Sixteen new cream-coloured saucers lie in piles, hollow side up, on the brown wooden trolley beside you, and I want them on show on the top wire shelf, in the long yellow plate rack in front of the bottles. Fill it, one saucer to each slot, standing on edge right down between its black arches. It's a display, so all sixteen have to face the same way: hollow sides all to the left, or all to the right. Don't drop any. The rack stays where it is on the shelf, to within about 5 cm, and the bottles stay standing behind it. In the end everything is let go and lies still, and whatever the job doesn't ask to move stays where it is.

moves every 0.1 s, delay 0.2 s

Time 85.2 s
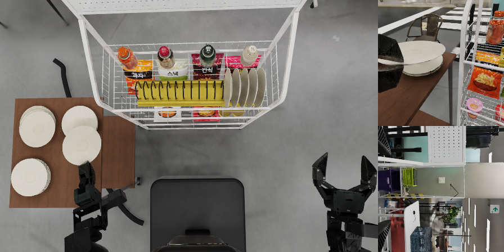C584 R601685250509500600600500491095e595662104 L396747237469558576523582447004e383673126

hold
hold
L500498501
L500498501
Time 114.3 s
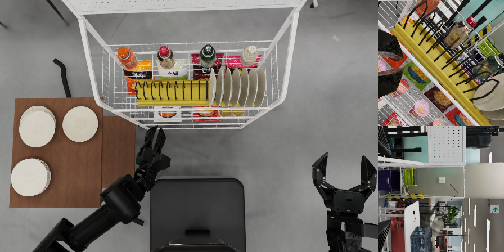C584 R601685250509500600600500491095e595662104 L456765270510556582571554454014e392706162

L399502477493494528500e484477479
L409492479493494525500e486479484
L423486481495494521500e488481488
L438483484497495517500e490484491
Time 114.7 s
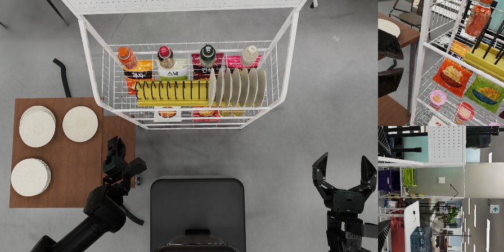C584 R601685250509500600600500491095e595662104 L414769260479562575546574451014e385698152

L456486488497496512500e493488494
L474490493499497507500e496493497
L490496498500499503500e499498499
L497499500
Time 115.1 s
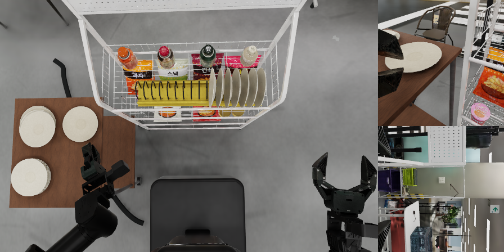C584 R601685250509500600600500491095e595662104 L391763253461560570532580450014e382692149

hold
hold
hold
L498511501
